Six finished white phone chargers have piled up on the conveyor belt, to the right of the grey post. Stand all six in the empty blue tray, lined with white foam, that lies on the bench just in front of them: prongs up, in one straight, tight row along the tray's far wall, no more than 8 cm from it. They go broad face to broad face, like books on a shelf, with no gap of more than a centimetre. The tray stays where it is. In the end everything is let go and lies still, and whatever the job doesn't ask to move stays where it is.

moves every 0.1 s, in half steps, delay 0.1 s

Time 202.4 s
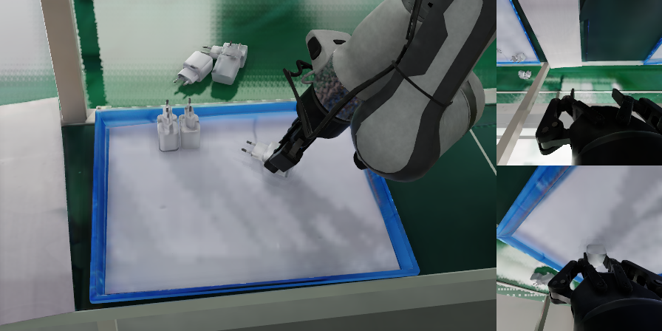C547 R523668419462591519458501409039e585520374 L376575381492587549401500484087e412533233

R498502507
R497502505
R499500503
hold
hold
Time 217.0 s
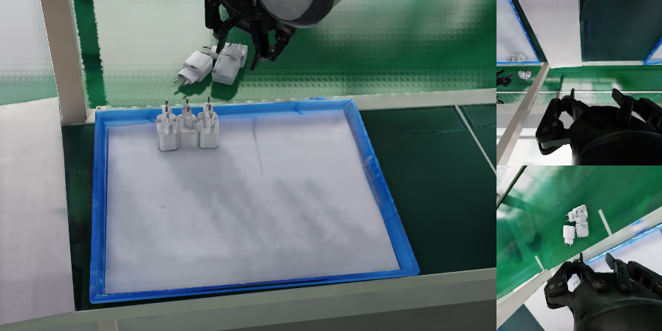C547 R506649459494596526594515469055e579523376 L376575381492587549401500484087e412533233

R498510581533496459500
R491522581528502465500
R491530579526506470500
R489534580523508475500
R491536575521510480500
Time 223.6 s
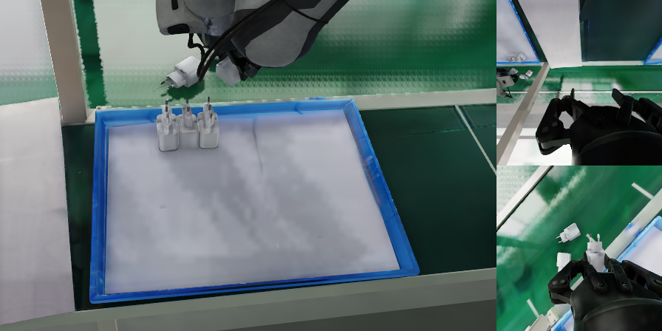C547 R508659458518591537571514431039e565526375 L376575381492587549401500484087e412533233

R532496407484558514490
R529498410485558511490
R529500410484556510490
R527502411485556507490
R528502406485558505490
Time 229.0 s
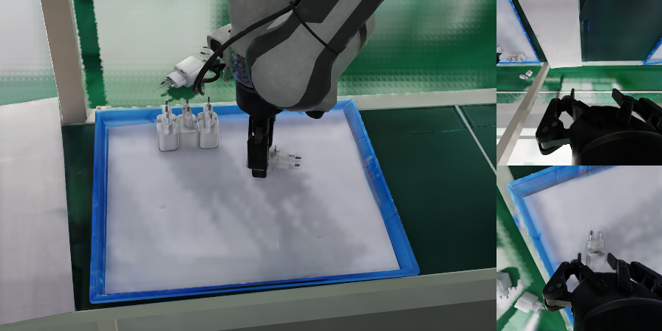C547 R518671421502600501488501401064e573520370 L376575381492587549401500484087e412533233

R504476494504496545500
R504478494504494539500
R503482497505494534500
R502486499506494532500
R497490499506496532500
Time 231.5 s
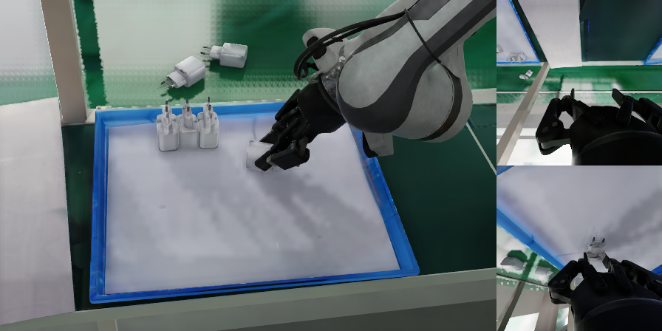C547 R518669421445584506490500400039e613533386 L376575381492587549401500484087e412533233

R499502498499500498461
R499502498499500498461
R499486498
R499470498
R497456503486518503490
R503448508472536503490
R506462513448564507490
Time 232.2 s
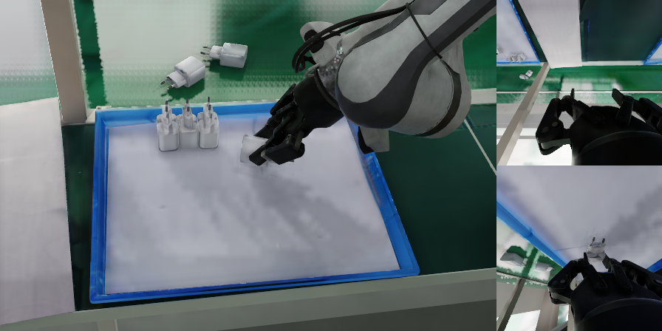C547 R515664421443582505485496401039e615532384 L376575381492587549401500484087e412533233

R505476515430584511490
R499488515416594513490
R487492517409600518490
R480492522405600519490
R477492525401600520490
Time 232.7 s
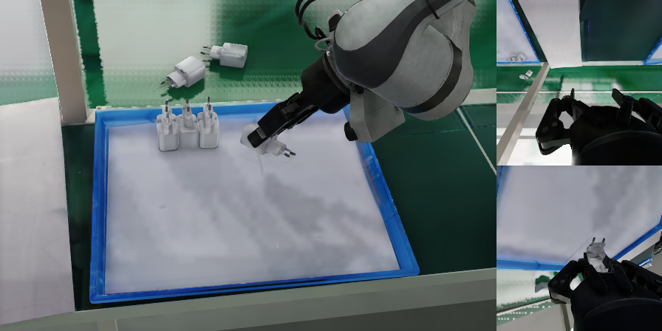C547 R516662423439579502438453437039e621533383 L376575381492587549401500484087e412533233

R477490525399598519490
R477488525397598520490
R477484525394596518490
R475482525392594517490
R475480525389590516490
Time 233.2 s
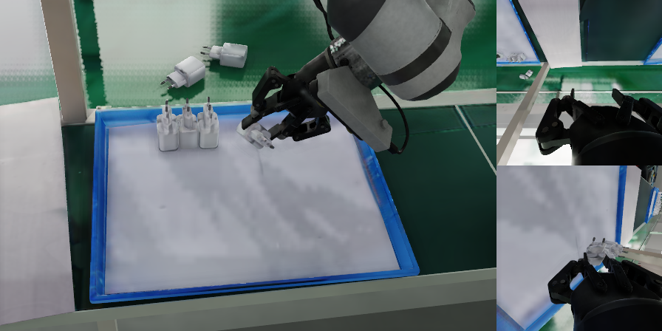C547 R513662426430571495429432520039e624538385 L376575381492587549401500484087e412533233

R475480527387588515490
R475482527390582512490
R477488527391578509490
R477494525399568506490
R474498523407560506490
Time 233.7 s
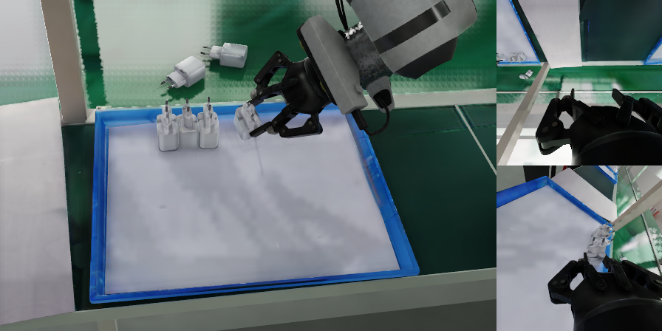C547 R510659429421561490463466586039e623539387 L376575381492587549401500484087e412533233

R470512518425546504490
R467524515440536503490
R465532510461522503490
R465536508473514503490
R472524510482508504490
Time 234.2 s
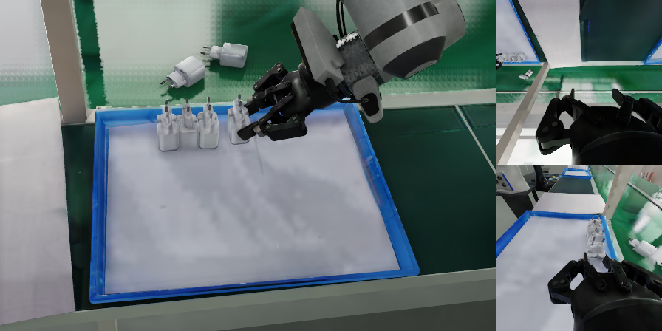C547 R506665430419557487482496598039e620543391 L376575381492587549401500484087e412533233

R479514511489508504490
R485504513491506503490
R490500514492506503490
R492498513494506500490
R491498511494506500490
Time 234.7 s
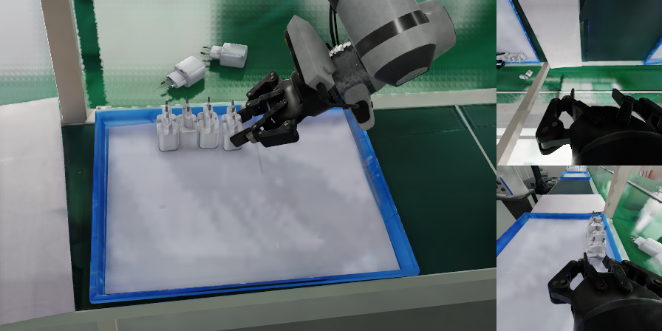C547 R505666430418555487483498599039e619545393 L376575381492587549401500484087e412533233

R492498509494504500490
R493500504
hold
hold
R501496497
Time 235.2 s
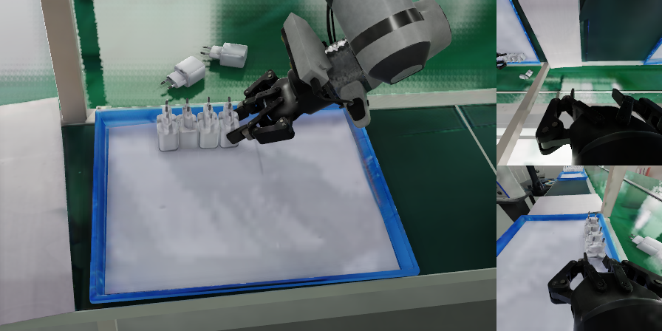C547 R504666431418555487485500599039e618546394 L376575381492587549401500484087e412533233

R504496499
R504496499
R504496499
R504498499
R504498499
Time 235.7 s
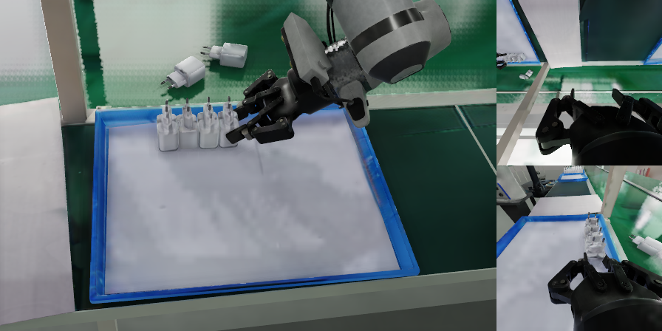C547 R504666431417555487485501599039e617546394 L376575381492587549401500484087e412533233

R504498499
R504498499
R502500499
R500502500
hold
R497504499
R497504499
R497504499
R497504499
R497504499
R497502499500500500526
R497502499500500500526
R497502499500500500526
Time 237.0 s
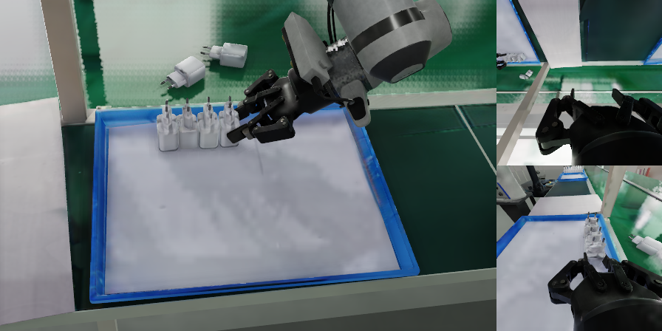C547 R504666432418555487485501599050e617545393 L376575381492587549401500484087e412533233

R497502499500500500519
R497502499500500500510
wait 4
R503502497
R504500492
R515490493
R527482497
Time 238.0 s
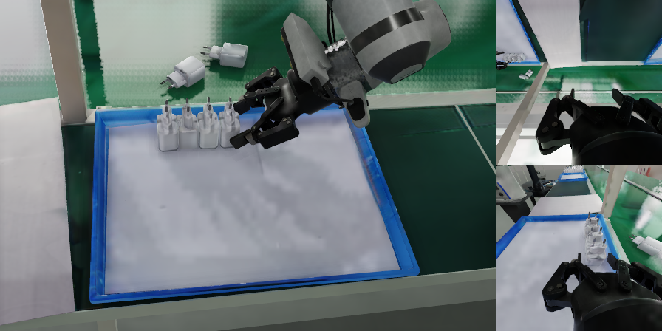C547 R504666431418555487485501599065e618545393 L376575381492587549401500484087e412533233

R542470501
R556458502
R566450501
R570444500
R570448514492502488500
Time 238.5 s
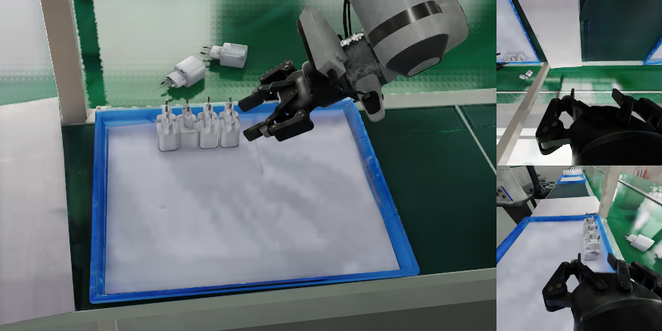C547 R511662434417554488486501599065e618540389 L376575381492587549401500484087e412533233

R566452528482506479500
R558470554473512463500
R551486578466516450500
R534506602474518448500
R518520616483520449500
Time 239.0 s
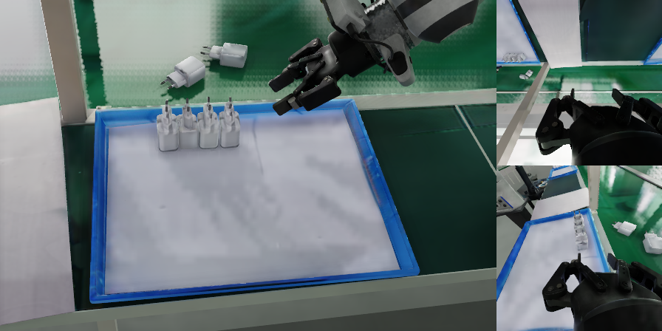C547 R522658445427567486498518598065e611531384 L376575381492587549401500484087e412533233

R496524613496518457500
R484530609506514462500
R471528602515510468500
R462526599518508471500
R455524593517508475495
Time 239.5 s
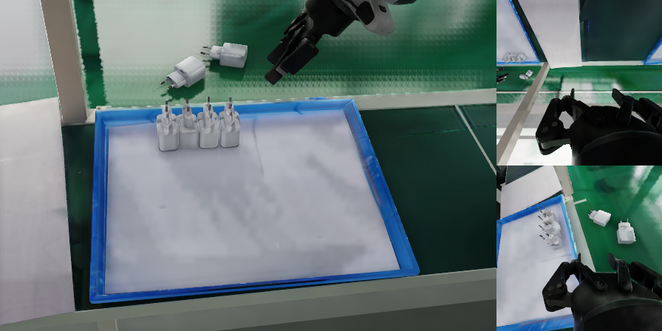C547 R518660464444583494510514598065e594531388 L376575381492587549401500484087e412533233

R455524591516508478495
R460524583515506482495
R465524577514504485500
R472526568512504485500
R477526563511504488500
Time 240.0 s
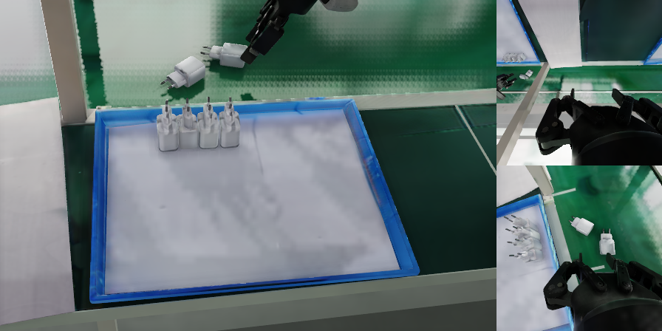C547 R509660477454589502514505599059e583535390 L376575381492587549401500484087e412533233

R481526557509504490500
R484528554508502493500
R491528547504502494500
R494530544
R498528532
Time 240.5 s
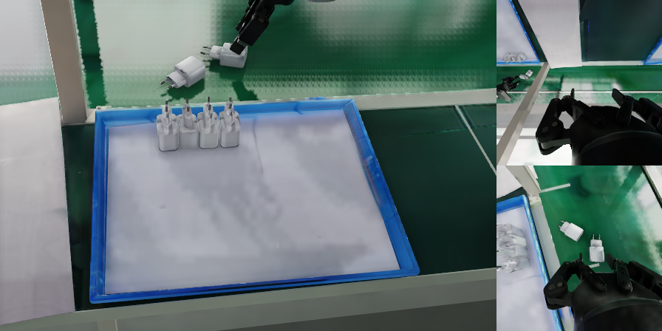C547 R506661484457590507516500599059e578539393 L376575381492587549401500484087e412533233

R501526521
R504522511
R504520507
R504516505
R503510501
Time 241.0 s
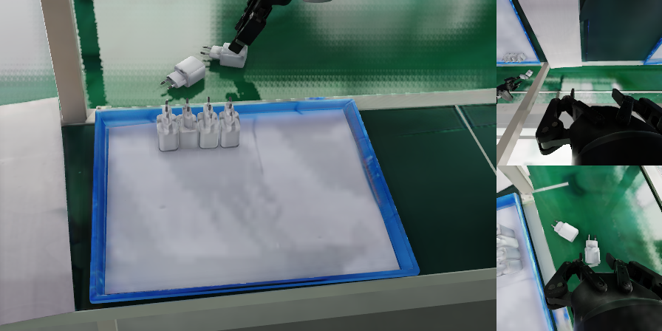C547 R506664487458591507516500599059e577542395 L376575381492587549401500484087e412533233

R500504500
hold
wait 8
R499508498500502500500
R497516497500506500500
R493528498
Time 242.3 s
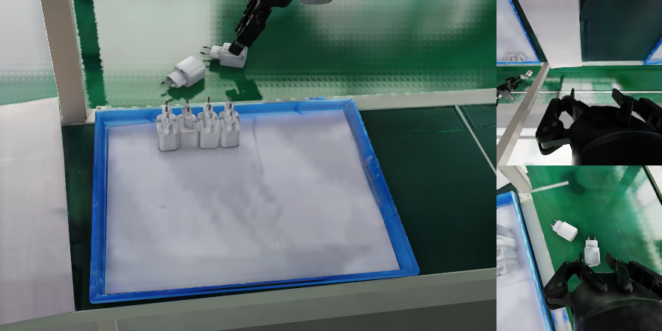C547 R505665487458591507516500599059e577544395 L376575381492587549401500484087e412533233

R491536499
R491538503
R492536509
R492528513505502503500
R492522515505502503500
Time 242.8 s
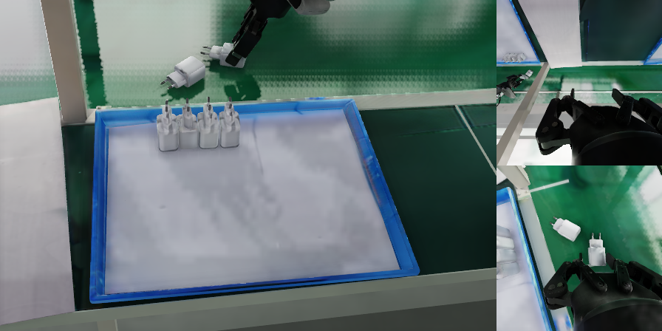C547 R504671485459591505517502598059e576546396 L376575381492587549401500484087e412533233

R493514517505502503500
R493510517505502503500
R494506515507502502500
R494506515507502502500
R496506514505502503500
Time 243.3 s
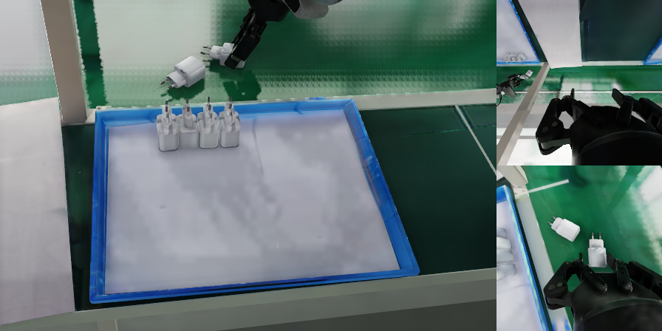C547 R504671485459591506517502598059e576547397 L376575381492587549401500484087e412533233

R496508512
R497506509504502501460
R496504508503500501460
R497502503503500501460
R499500503501500502460
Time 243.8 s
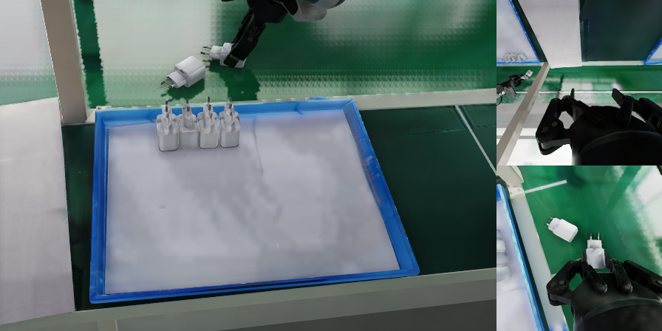C547 R504672487459591508519500598039e575547397 L376575381492587549401500484087e412533233

R500500500501500502461
R500500500501498502461
R500500500500498500461
hold
R500480500
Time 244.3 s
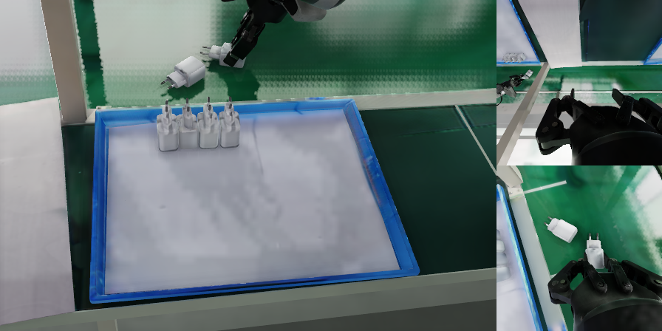C547 R504672487459591508518500598039e575547397 L376575381492587549401500484087e412533233

R500460500
R509452482504494501490
R516448461508488499490
R530458431515480499490
R543466408518476498490
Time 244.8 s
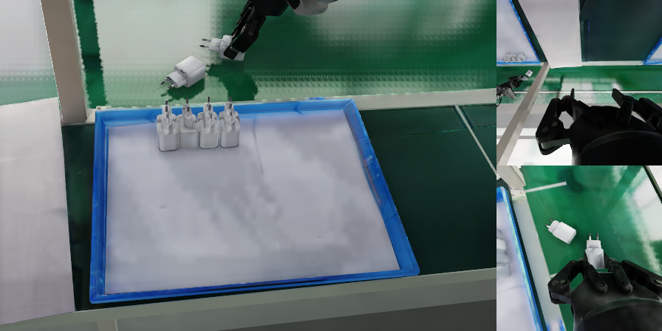C547 R504668487458590511514495599039e577544395 L376575381492587549401500484087e412533233

R557472386520470497490
R567474372521466495490
R579460359516460492490
R585448351511456490490
R592436347501454489490
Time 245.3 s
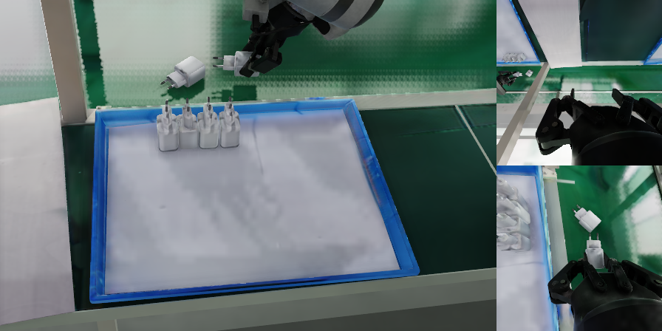C547 R512666469456589512492483598039e585534389 L376575381492587549401500484087e412533233

R595432344492454488490
R597444337484452489490
R596458333481452487490
R589478337482454489490
R582494342482458489490
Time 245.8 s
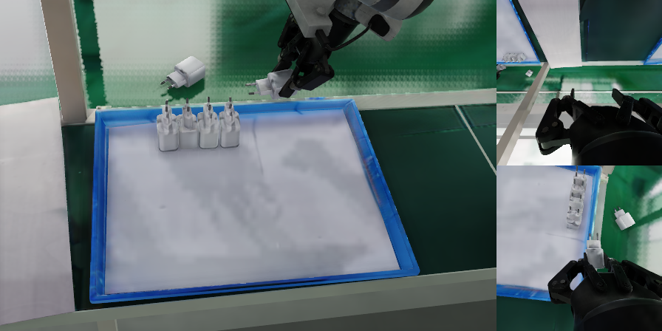C547 R528658443459591492461491592039e593521375 L376575381492587549401500484087e412533233

R572508356484462491490
R566516368487466492490
R553526394490474495490
R545532415490480495490
R533536441492486496490
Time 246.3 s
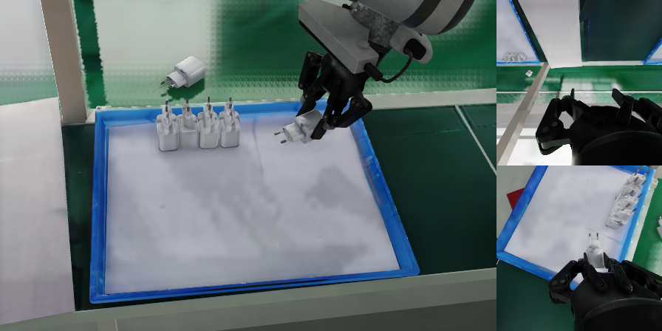C547 R536663426463591479446497584039e594517370 L376575381492587549401500484087e412533233

R525538460494492496490
R519530475497494497490
R516522484499494496490
R515514487501496496490
R513508489501496496490
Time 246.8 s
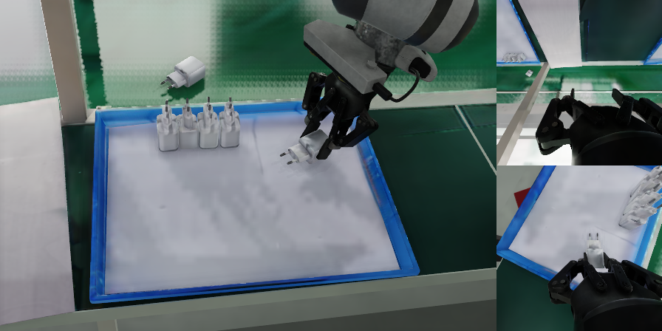C547 R537667423463590477445499583039e595518372 L376575381492587549401500484087e412533233

R513506489501496496490
R513506487501496496490
R513506487
R511504490
R509500495
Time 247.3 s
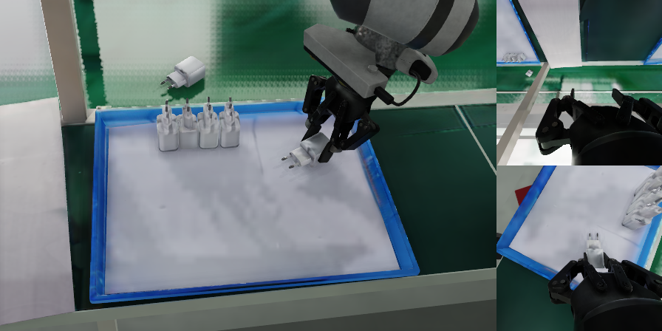C547 R538668422465591477443499582039e595518372 L376575381492587549401500484087e412533233

R506498498
R504496501
R502496499
hold
hold
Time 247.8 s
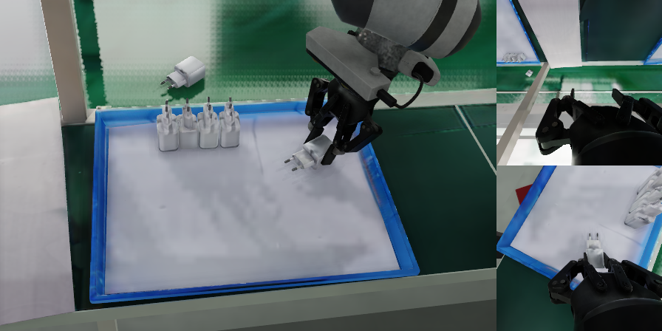C547 R539668422465591477443499582039e595518372 L376575381492587549401500484087e412533233

R499496498
R497496499
hold
hold
hold
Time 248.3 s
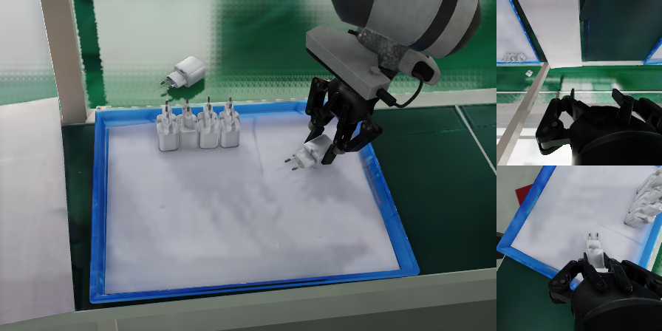C547 R539668422465591477444499583039e595518372 L376575381492587549401500484087e412533233

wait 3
R500506500
R500510500
R501510502
R501510502
R499508503
R499508503
R499508504498500501525
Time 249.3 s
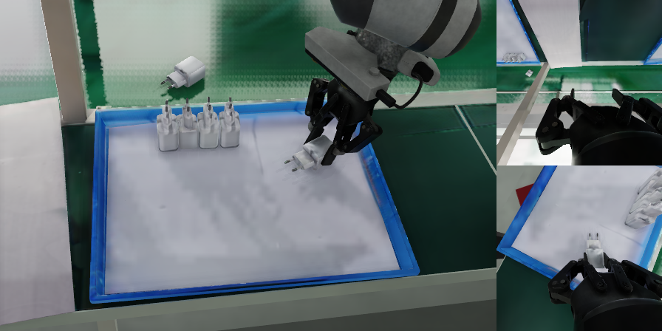C547 R539668421466591477443500582039e595518372 L376575381492587549401500484087e412533233

R499508504498500501525
R499508504498500501525
R499508504498500501518
R497506505499500503509
R496504506
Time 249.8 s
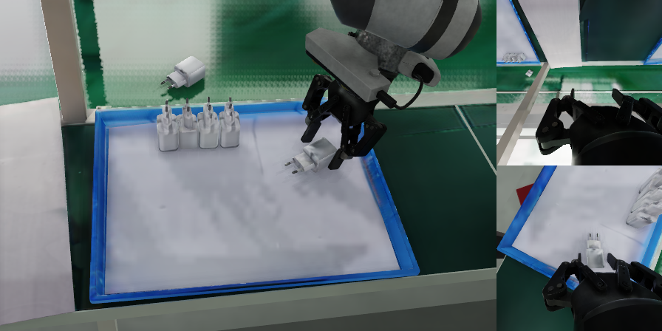C547 R539669421466591476444500583064e595518372 L376575381492587549401500484087e412533233

R496502506504500494500
R497500503511500488500
R498498501518500477500
R499494496521500470500
R505488490525500462500
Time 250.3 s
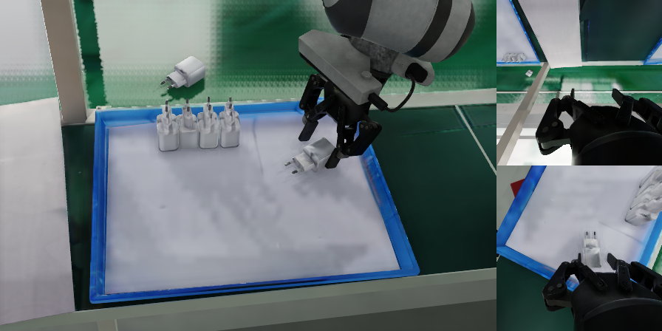C547 R538671424475595483443500583064e591518371 L376575381492587549401500484087e412533233

R509482489528500457500
R513476489528500459500
R514474491529500461500
R515476493530502463500
R515478493528502463500
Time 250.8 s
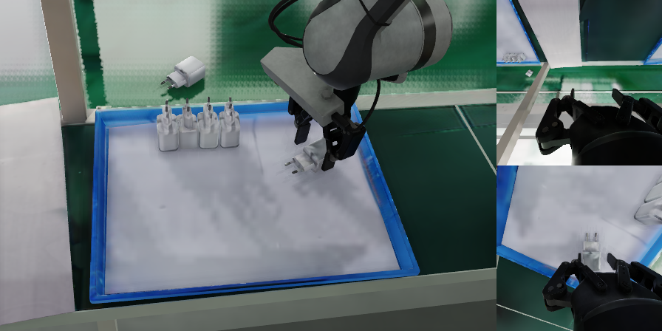C547 R538671423498600497442501582064e581516367 L376575381492587549401500484087e412533233

R513480494530502463500
R512480492530502463500
R513480494530504458500
R512478498530504456500
R508478506530504458500
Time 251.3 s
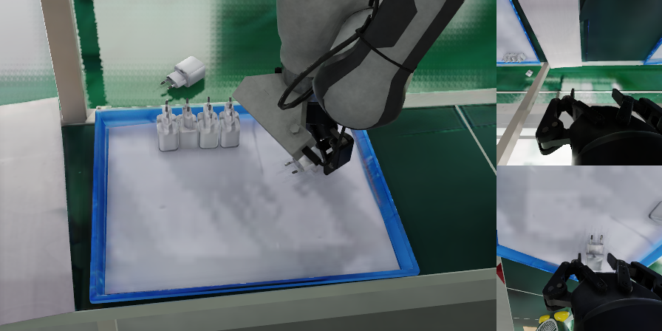C547 R540670422526595517443501582064e572516363 L376575381492587549401500484087e412533233

R507482508530502458500
R507488508527502461500
R505494509526502464500
R504498507521502470500
R504498507518502473500
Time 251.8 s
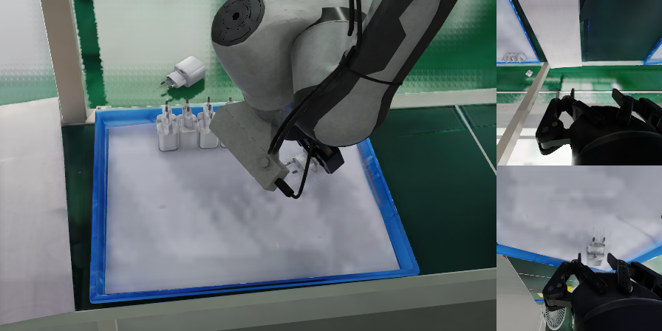C547 R540669422544584531443500582064e565517361 L376575381492587549401500484087e412533233

R504498507515502476500
R504496507512500479500
R504496507508500487500
R504494505506500492500
R504492505504502494500
